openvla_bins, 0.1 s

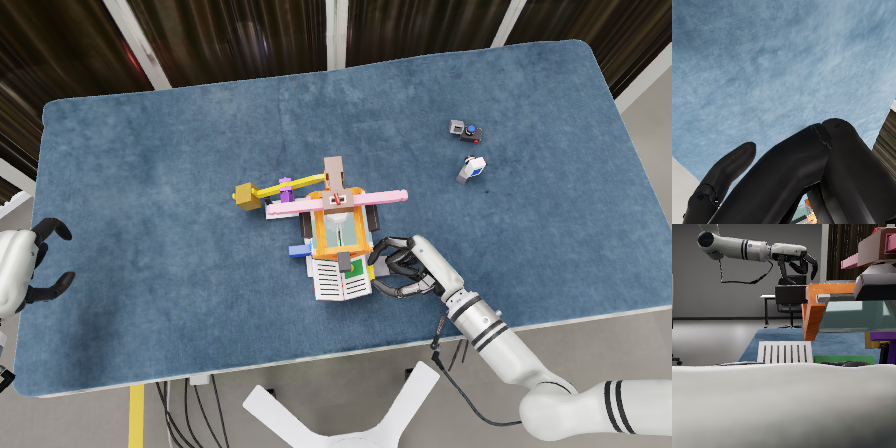R 58 77 685, -99 8 -15, -13 -92 36, 22, tips -17 97 107, -35 118 134, -30 86 77, -42 86 60, -61 81 54. L -377 46 604, 41 -6 91, -4 -100 -4, 44, tips 12 90 118, 34 127 143, 31 83 84, 45 84 67, 61 81 58. Camera 760, 0 -36 -93

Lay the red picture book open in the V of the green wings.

128 126 129 128 128 128 0 128 128 128 128 128 128 128 128 128 128 128 128 128 128 128 128 128 128 128 128 128 127 128 128 128 128 128 128 128 128 128 128 128 128 128 128 128
